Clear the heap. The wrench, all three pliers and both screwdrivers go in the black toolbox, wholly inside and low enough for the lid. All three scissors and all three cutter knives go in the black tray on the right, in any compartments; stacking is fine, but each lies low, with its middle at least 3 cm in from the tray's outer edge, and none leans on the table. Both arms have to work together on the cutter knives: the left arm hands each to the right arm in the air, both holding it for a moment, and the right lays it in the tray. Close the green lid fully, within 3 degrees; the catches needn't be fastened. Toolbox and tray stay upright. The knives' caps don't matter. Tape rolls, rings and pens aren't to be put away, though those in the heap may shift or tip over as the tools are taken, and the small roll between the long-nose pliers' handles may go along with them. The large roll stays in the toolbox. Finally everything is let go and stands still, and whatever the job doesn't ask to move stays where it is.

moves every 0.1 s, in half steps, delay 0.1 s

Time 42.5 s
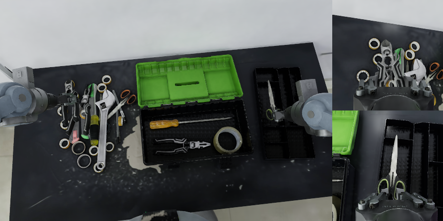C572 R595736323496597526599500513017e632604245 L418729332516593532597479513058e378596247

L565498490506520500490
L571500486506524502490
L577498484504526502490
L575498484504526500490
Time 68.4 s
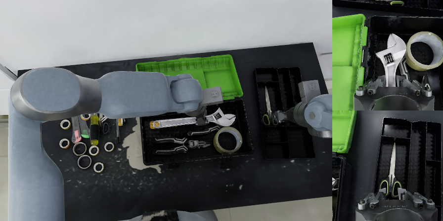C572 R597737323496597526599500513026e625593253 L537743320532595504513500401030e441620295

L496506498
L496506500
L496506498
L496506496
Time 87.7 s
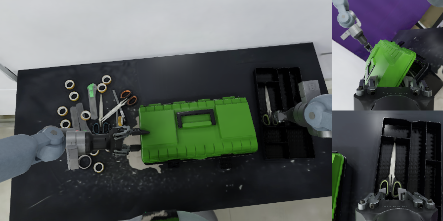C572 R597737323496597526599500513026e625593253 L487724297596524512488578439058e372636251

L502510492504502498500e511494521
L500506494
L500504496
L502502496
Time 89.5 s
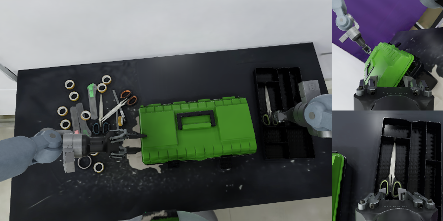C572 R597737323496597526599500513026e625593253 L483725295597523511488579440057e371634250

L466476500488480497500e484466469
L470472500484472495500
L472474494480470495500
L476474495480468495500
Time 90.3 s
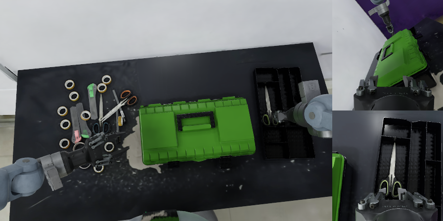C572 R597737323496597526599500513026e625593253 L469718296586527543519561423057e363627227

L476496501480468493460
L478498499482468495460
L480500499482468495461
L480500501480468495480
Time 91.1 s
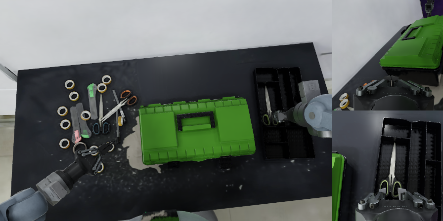C572 R597737323496597526599500513026e625593253 L458722296561539569559536428003e361631200

L480508499480468495500
L480506503482468495500
L480510499480470495500
L480510497480470495500
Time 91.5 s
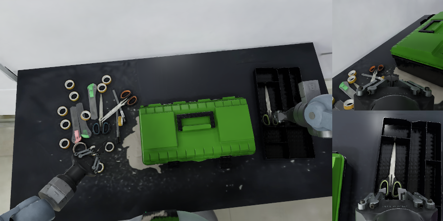C572 R597737323496597526599500513026e625593253 L452725297545548575576524440003e362633196

L480508499480468495500
L482508499480470495500
L482508501482470495500
L480510501482470497500e498478578
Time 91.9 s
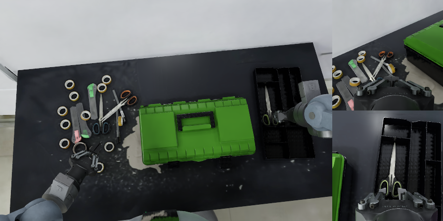C572 R597737323496597526599500513026e625593253 L446728297528559576590513457003e361631203

L482510499480472497500
L482508499480470495500
L480508501482470495500
L478510501482470495500
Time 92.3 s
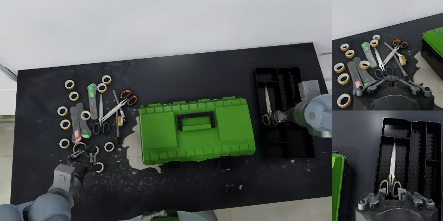C572 R597737323496597526599500513026e625593253 L441731296512570571597505478003e361627217

L474512503482470495500
L476512505482470497500
L472512504482468497500e509492549
L472512506484472497500
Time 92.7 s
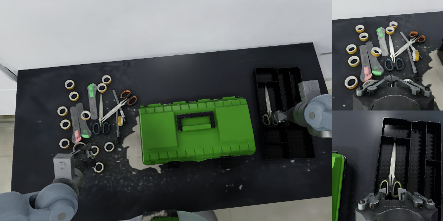C572 R597737323496597526599500513026e625593253 L435735295499580560600500501003e363626227

L480506507492482500500
L481502509494486500500
L482508501490484497500
L482506507494486500500
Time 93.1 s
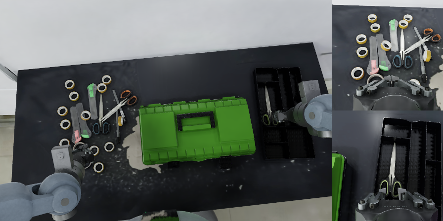C572 R597737323496597526599500513026e625593253 L431737295492585552599499515003e364625232

L486504507496490500500
L488504503494490500500
L488504503494490500500
L488502505496492500500
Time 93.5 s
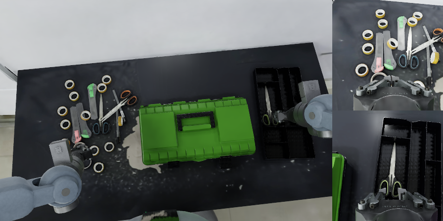C572 R597737323496597526599500513026e625593253 L429738296489587547597500523003e365625234

L486504503496492500500
L490502503498494500500
L494500504
L496498502
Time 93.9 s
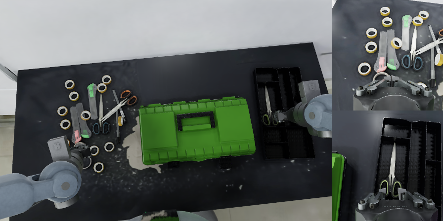C572 R597737323496597526599500513026e625593253 L427739296488589545596500527003e365625234

L496498502
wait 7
R500496506e498498502
R495490524504492498500e496496508
R489482549510482497500e489494517
R480474571514474497500e482490527
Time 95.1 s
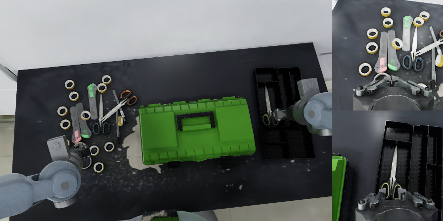C572 R596735326496596528598499518026e624593254 L427739296487588545596500528003e365625234

R467466588514466495500e476490537
R448460601516460493500e469490546
R428458604516452493500e463492554
R404460601516444495500e459496560
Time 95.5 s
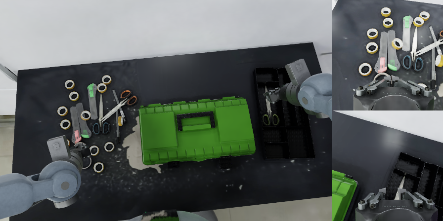C572 R586728344490593536590492544026e618591262 L427739296487588545596500528003e365625234

R382464598514438495500e452502565
R361472582512432493500e448510571
R342478567510430493500e442518575
R331488545504428494500e438528575
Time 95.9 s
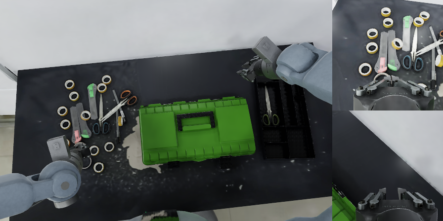C572 R559721362476590537558483580026e608592276 L427739296487588545596500528003e365625234

R324498526502426494500e434538576
R325508510502428492500e432548574
R328514492500430492500e430556570
R337518479498434492500e428564564
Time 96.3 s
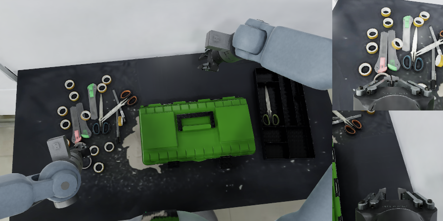C572 R523721365465591521506480598026e595600291 L427739296487588545596500528003e365625234

R349522474498440492500e429570556
R362526466498446494500e429576550
R378526465496452494500e432578540
R394526464496458492500e432580534
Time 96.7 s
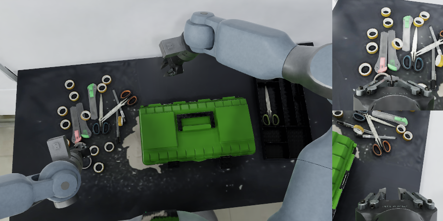C572 R493726358466594504462482591026e580614302 L427739296487588545596500528003e365625234

R406524467496464494500e437578525
R420522467496470496500e443574517
R435522474496478496500e449568511
R445520475496482496500e454562505
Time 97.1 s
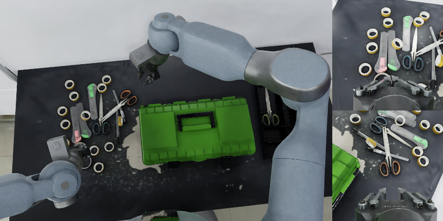C572 R476731350472596494438487578026e568630307 L427739296487588545596500528003e365625234

R459518480496486496500e460554502
R469514482496490496500e468542500
R479512489498494498500e476530499
R486506493e486518499
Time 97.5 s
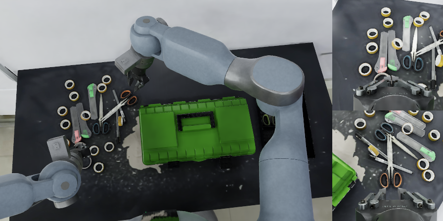C572 R468734346476597489431491571026e560639307 L427739296487588545596500528003e365625234

R496504498e494508500
hold
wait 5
L498514506
L493528512500502500500
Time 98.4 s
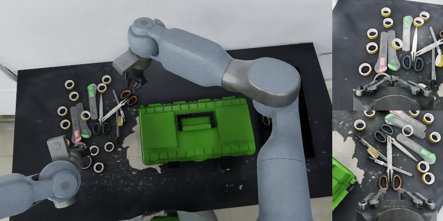C572 R467735346476596489430491571026e559641307 L427739296487588545596500528003e365625234

L491542518500504500500
L489550519
L489544517
L491536516
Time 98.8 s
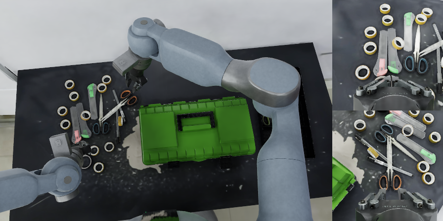C572 R467735346476596489430491571026e559641307 L425747300488588545596499526003e366627239

L497526514
L499520510
L498512506
L492504504
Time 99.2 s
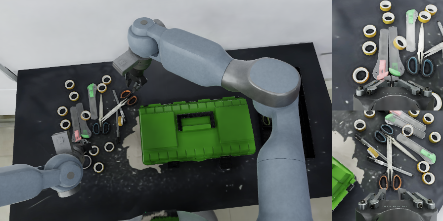C572 R467735346476596489430491571026e559641307 L424752303488588545596500526003e368628242

L490502501
L488502503
L492486504
L498470504
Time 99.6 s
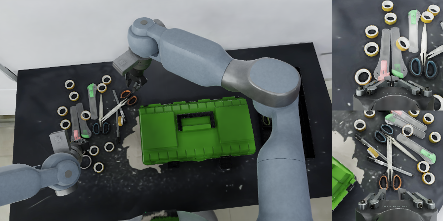C572 R467735346476596489430491571026e559641307 L422752303488588545596500526003e367628240

L496478508500502500530
L489492513500502498530
L483498515500500500521
L485498511500500500506
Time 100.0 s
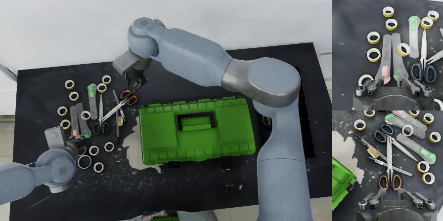C572 R467735346476596489430491571026e559641307 L419748306488589545597500526032e366626237

L491500510
L490502507
L492502506
L492500506
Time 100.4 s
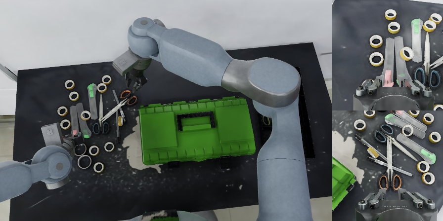C572 R467735346476596489430491571026e559641307 L418748307489589545597499525033e365626236

L492500506
L492502506
L496502502
hold
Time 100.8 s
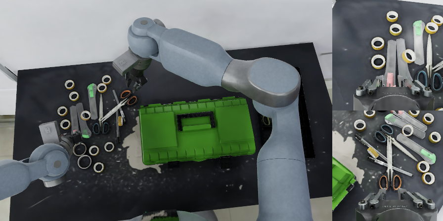C572 R467735346476596489430491571026e559641307 L416748309489588545597499525033e365626235

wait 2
R496510498500498498505
R494522496500498498505
R492530494
R496526498
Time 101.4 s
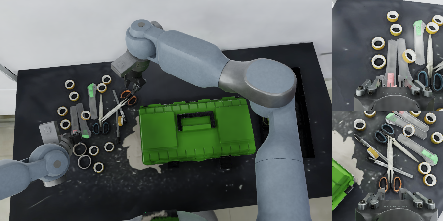C572 R466738345477597489429492570030e558642307 L416748308489589545597499525033e365625235

R496524498500498502500e488494501 L500504504
R494526498e486492501 L498506506500504500500
R498528502 L498508508
R492526500 L496510506500504502500
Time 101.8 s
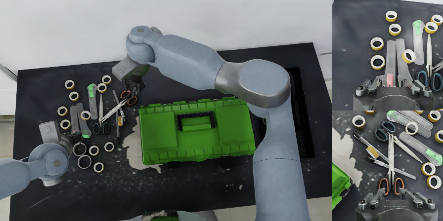C572 R465743344476596488429491570030e556643307 L416749309490589545597499524033e365626235

R494528496 L498510506
R494528496 L496512506
R494528498 L498514508
R494528498e480502499 L498516508
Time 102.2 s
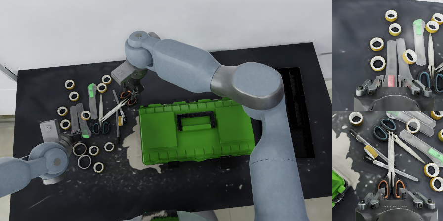C572 R463749343476596488429491570030e553645307 L416751310490589545597500522033e366626237

R498516500500500500469e486494501 L500510506500502500467
R502504504500498498469 L500502504500500500467
R502502502500500498481 L500500502500500500473
R502502502500500500482 L500500502500500500473
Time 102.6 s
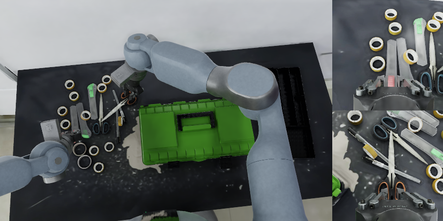C572 R463751343477596488429492569019e551645307 L416752311490589545598500522028e366626238

R502502502500500500482 L500500502500500500473
hold
R502490502 L500488500
R502478500 L500476500
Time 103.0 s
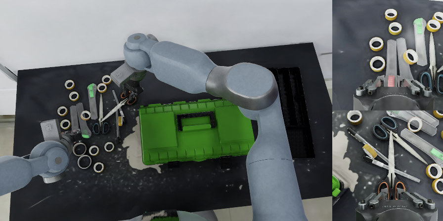C572 R463751343477596487428492569019e551645307 L415752311490589545598500522028e366626238

R502468500 L502470502
R500466502 L502470502
R500468502 L502468502
R500468500 L504468502
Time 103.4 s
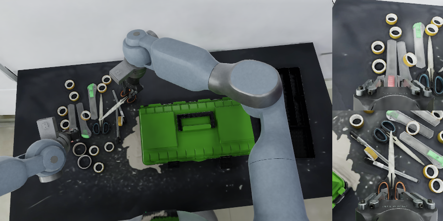C572 R463746343477597488428492569019e552642308 L415747311490589545597500522028e365624234

R500468500 L504468502
R500466500 L504468502
R500476500 L504478502
R500478502 L504478502
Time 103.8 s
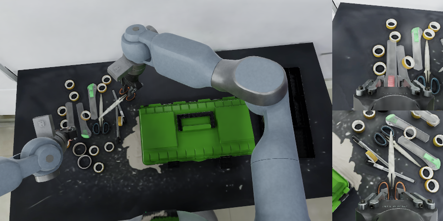C572 R463740343477597488428492569019e553639308 L415741311490589545597500522028e364623230

R500474500 L502474502
R500470502 L502470504
R500482500 L502482502
R500494500 L502494502
